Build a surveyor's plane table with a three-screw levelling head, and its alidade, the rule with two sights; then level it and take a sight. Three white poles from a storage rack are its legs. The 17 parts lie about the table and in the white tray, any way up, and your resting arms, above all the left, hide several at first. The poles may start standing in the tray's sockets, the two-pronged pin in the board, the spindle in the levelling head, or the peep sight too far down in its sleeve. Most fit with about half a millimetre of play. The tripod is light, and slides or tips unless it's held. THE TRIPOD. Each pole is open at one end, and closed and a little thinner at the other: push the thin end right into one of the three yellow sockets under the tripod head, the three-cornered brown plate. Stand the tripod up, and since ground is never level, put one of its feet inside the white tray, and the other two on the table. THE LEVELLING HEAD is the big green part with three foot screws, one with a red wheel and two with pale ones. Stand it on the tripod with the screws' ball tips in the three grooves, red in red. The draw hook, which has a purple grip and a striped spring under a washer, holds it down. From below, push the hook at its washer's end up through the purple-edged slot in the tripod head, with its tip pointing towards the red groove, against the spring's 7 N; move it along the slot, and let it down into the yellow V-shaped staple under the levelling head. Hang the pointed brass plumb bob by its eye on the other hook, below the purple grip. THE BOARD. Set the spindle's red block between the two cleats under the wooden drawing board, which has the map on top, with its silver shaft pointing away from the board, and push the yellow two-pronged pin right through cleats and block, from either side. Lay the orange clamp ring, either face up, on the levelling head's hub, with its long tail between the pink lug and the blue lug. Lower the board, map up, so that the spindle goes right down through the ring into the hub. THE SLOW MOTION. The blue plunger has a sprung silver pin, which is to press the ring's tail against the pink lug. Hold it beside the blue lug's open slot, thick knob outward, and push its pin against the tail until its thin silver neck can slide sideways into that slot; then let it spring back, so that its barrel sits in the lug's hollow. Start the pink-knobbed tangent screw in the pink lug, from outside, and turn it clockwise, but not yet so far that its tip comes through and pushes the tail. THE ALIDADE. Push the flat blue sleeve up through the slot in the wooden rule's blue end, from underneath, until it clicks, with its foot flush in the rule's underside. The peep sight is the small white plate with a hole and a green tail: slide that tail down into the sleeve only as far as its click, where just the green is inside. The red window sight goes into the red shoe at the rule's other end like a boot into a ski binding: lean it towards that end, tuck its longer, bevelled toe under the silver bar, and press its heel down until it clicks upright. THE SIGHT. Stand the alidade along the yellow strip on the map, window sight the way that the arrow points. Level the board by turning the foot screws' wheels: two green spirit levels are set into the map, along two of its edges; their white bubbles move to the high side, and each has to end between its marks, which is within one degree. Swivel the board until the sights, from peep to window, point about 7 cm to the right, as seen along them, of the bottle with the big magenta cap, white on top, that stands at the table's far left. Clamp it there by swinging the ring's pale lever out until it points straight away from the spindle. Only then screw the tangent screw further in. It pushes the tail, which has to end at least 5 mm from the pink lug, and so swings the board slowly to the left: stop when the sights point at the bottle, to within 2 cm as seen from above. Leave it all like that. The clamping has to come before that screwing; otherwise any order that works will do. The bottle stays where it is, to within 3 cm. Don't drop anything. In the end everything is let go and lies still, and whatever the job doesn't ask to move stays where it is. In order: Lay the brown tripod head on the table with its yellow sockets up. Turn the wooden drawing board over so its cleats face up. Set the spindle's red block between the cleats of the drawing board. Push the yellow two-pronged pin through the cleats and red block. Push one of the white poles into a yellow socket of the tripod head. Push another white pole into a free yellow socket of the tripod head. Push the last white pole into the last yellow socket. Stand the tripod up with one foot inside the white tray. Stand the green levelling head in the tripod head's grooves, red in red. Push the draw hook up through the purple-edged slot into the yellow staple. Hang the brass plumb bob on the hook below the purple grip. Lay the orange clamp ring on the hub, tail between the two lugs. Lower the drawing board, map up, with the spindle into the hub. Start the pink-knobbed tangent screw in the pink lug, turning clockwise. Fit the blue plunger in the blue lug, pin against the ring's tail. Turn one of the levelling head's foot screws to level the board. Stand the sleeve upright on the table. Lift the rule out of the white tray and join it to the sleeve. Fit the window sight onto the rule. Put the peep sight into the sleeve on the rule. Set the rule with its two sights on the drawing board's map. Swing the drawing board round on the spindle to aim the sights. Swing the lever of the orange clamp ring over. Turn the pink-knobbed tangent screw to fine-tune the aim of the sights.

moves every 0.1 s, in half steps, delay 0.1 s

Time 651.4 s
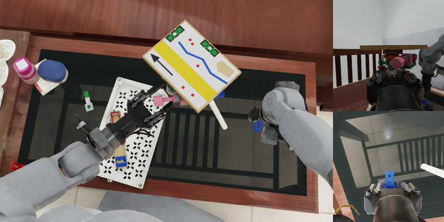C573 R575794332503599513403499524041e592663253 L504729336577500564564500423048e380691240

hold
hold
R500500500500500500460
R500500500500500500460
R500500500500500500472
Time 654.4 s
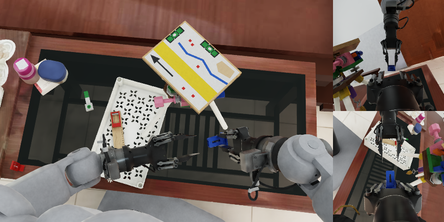C573 R534747306455584531485458590025e613653210 L520743301597511521515541410048e383693237

hold
hold
L517502502500500500490
L532504504500500502490
L536500505500500500494
L526500506
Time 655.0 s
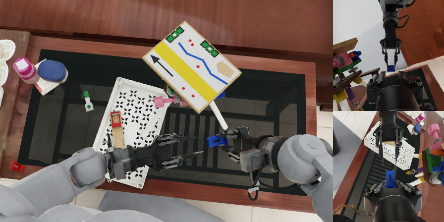C573 R534747306455584532485458589025e613653210 L524743302597512522515541410039e385695237

L522504505
L517504504
L517502502
L515504502
L515502502
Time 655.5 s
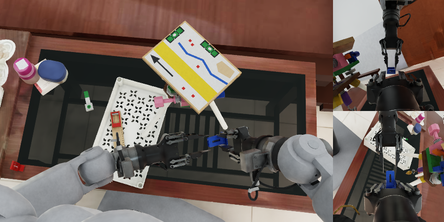C573 R534747306455584532485458589025e613653210 L529743303597511522516541410039e388698238

L516502504
L511502501
L504502501
hold
hold
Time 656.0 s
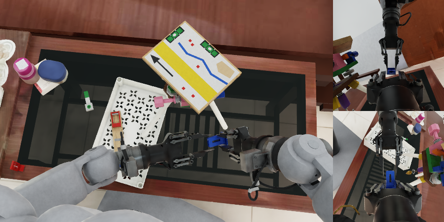C573 R534747306455584532485458589025e613653210 L531743303597511522515541410039e390699239

hold
L502500500500500500461
L502500500500500500461
L502500500500500500475
L502500500500500500476
L500500498500500500476
L500500498
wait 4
R500500500500500500514
R500500500500500500509
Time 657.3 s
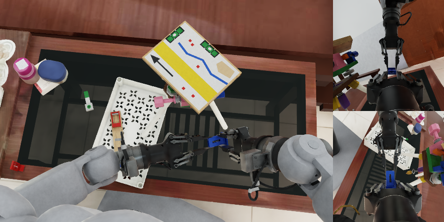C573 R534747306455584532485458589026e614653210 L531743303597511522516541410025e390699239

R500500500500500500507
hold
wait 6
R517466487
R535434475
R526450487
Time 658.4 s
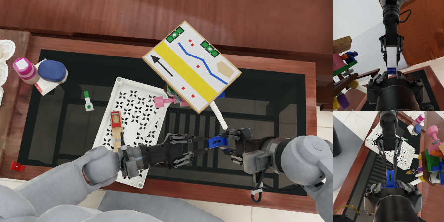C573 R537743304455584531485459590034e614652208 L531744303597511522515541410025e390699239

R503484497
R495500497
hold
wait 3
R509490494 L460492514510510524490
R517478487 L421486529521518548490
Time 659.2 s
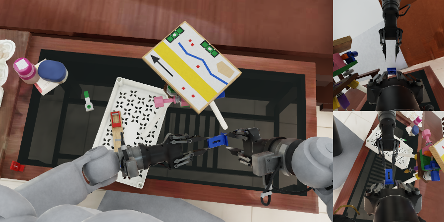C573 R539738303455584532485458589034e615648204 L530744303597515520513542410025e388697240

R524472490 L394480536529524555490
R521470493 L391492520526528553490
R520470491 L385510517522532554490
R522472490 L380514516520536555490
R521474493 L376518517519538551490
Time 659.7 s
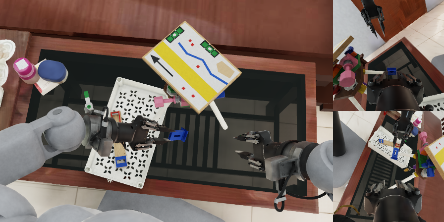C573 R544732299455584531485458590034e616644198 L501746308581558505466554423025e368676258

R519476493 L376520515519538549490
R515478494 L375528512514540548490
R515480494 L378528509511542545490
R513480495 L376534507509540541490e495442545
R513480495 L374538501504538540490e499456535
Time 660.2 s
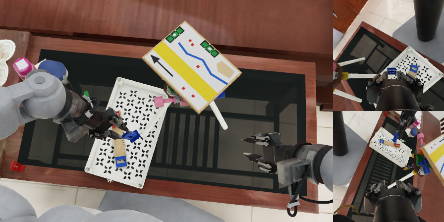C573 R548727297455584531485458590034e617640193 L469752309548587489421537451025e361655273

R514482497 L373544496501536537490
R514484497 L378546492500534533490
R514484497 L378550482498532532490
R511484495 L384552474497528528490
R512486497 L390556464495522522490
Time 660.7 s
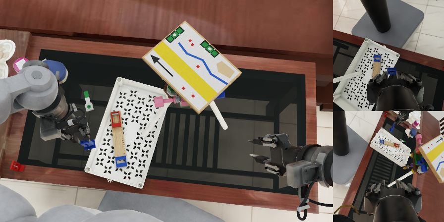C573 R551723295455584531485458590034e617638190 L438764306514597479402510482025e360648278

R510486498 L395560453494516516490
R512486497 L418556455497510511490
R512486497 L438548458498504507490
R510486498 L466542474e502504500
R510486498 L479542491
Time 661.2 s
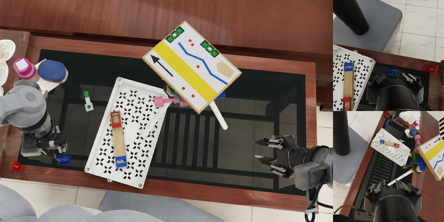C573 R553720294455584531485458590034e616636188 L419777297502597476400501492025e359646277

R506492499 L496526501
R504496501 L498510500
L497502503
L497502503
L497502503
L497500503
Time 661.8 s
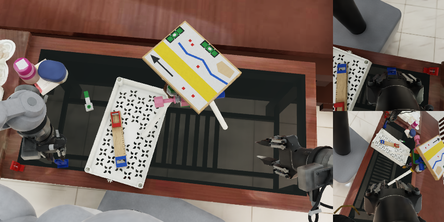C573 R554719294455584531485458590034e616636187 L418781296502597476400500492025e359649276

hold
hold
L500506502
L500512502
L500516500
L500512500
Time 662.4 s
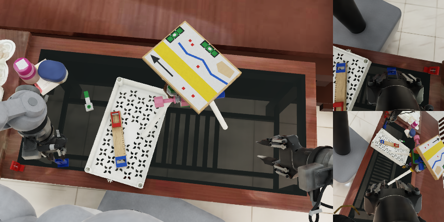C573 R554719294455584532485458589034e616636186 L418783296502597476400500492025e360650276

L500510500
L500510500
L500512498
L501512498e505504511
L500500500
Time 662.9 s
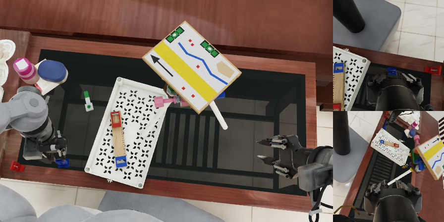C573 R554718294455584532485458589034e616636186 L417785296501597476400500493025e360652276

L500500500500500500490
L500500500
hold
L500500498500500500514
L500500498500500500514
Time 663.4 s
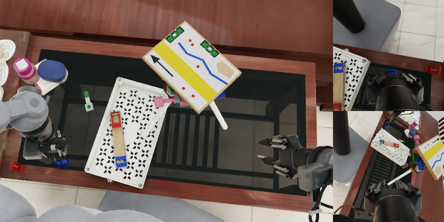C573 R554718294455584532485458589034e616636186 L417785296501597476400500493026e361651277

L500500498500500500512
hold
hold
hold
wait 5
L501464510500500500512
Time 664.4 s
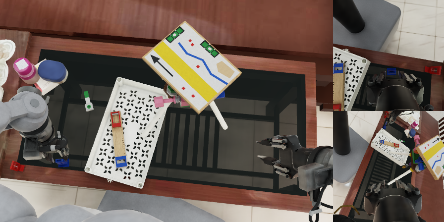C573 R554718294455584532485458589034e616636186 L417785296501597476400500493038e360651277

L501428518500500500512
L545430523509498502508
L592450511515498502500
L633476497515498496500
L637494502518496497500
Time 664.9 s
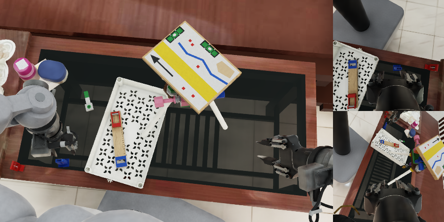C573 R554718294455584532485458589034e616636186 L427773299499598483400497491050e361649279

L632512499516496498500
L626520499515496496500
L601526499512496497500e555584506
L580526496510498498500e549560514
L554530503509498502500
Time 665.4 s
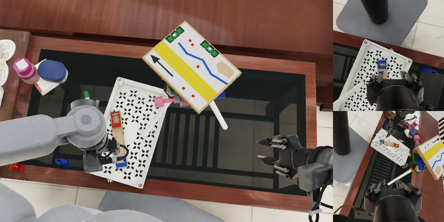C573 R554718294455584532485458589034e616636186 L456777300500600497401499486050e372675277

L549532498504498501500
L527520501
L509506502e506502509
L499500504e501494510
hold
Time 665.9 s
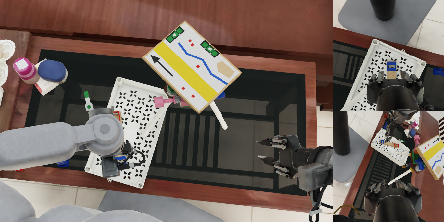C573 R554718294455584532485458589034e616636186 L463781299499600500401499485050e379682278

hold
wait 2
L502516501
L503526503
L500528502
L501522504
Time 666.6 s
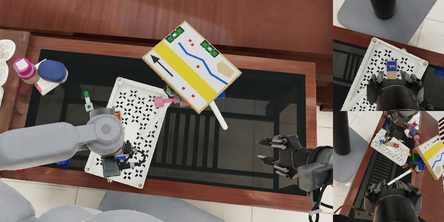C573 R554718294455584532485458589034e616636186 L463785300499600500401499485050e380683278

L500512502e503496514
L502510500e502492516
L499512502
L496516501
L500516500
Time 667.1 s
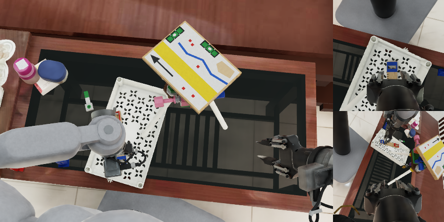C573 R554718294455584532485458589034e616636186 L464788300499600500401499485050e381683280

L502514500
L501508498
hold
hold
hold
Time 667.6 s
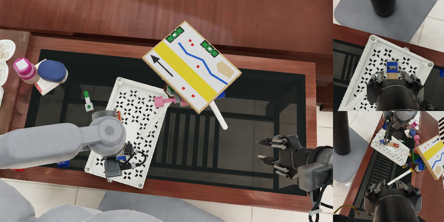C573 R554718294455584532485458589034e616636186 L464790301499600500401499485050e381684280

L500500500500500500460
L500500500500500500460
L500500500500500500463
L500500500500500500467
L500500500500500500467
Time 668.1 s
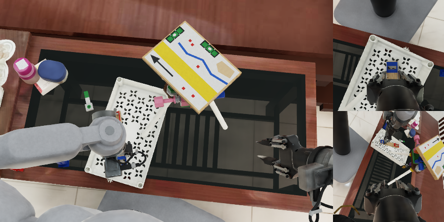C573 R554718294455584532485458589034e616636186 L464790301499600500401499485034e381683280

L500500500500500500467
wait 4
L500464500
L500430500
L496412507504502499490
L486414508506502499490
L441452511514504498490e443414511
